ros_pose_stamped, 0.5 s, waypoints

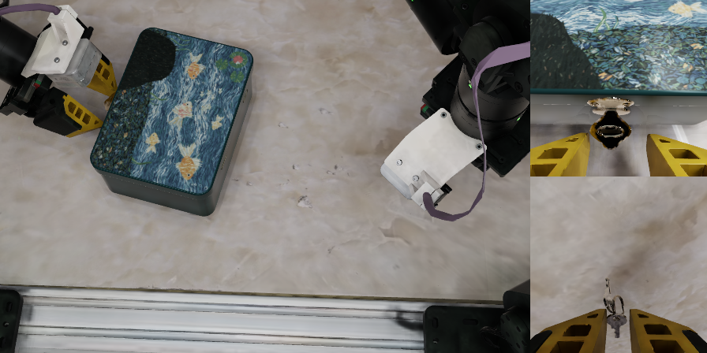R 184 -240 103, 14 -15 -98, 71 70 -1, 12. L 238 145 40, -20 -75 -63, -97 23 3, 34. Camera -104 -49 709, 37 1 -93, 4 -100 0
right_pose: {position: {x: 0.1841, y: -0.2402, z: 0.1027}, orientation: {x: 0.384, y: 0.917, z: -0.044, w: 0.096}}
right_gripper: {position: 0.0122}
left_pose: {position: {x: 0.2379, y: 0.1453, z: 0.0401}, orientation: {x: 0.565, y: -0.706, z: 0.254, w: 0.344}}
left_gripper: {position: 0.0343}

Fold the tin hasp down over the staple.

right_pose: {position: {x: 0.1840, y: -0.2402, z: 0.1027}, orientation: {x: 0.383, y: 0.918, z: -0.043, w: 0.096}}
right_gripper: {position: 0.0000}
left_pose: {position: {x: 0.2416, y: 0.1449, z: 0.0652}, orientation: {x: 0.572, y: -0.706, z: 0.256, w: 0.330}}
left_gripper: {position: 0.0307}
